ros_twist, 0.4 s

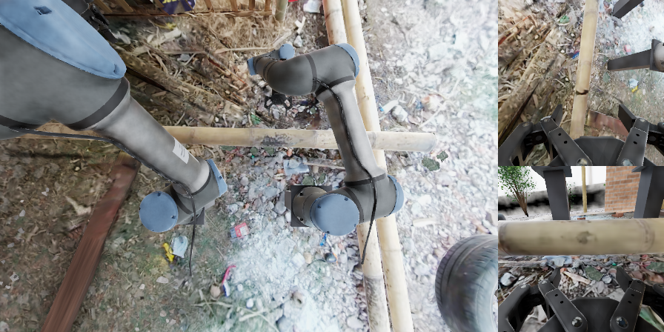R 448 -148 133, -98 3 -21, 5 100 -6, 88. L 526 463 553, -39 -22 -90, -91 -8 41, 87. Camera 88 -20 1159, 9 2 -100, 1 -100 -2

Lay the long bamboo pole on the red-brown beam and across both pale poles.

right_twist: {linear: {x: 0.000, y: 0.000, z: 0.000}, angular: {x: 0.00, y: 0.00, z: 0.00}}
right_gripper: {position: 0.088}
left_twist: {linear: {x: 0.034, y: 0.018, z: -0.315}, angular: {x: -0.66, y: 0.42, z: -1.09}}
left_gripper: {position: 0.087}
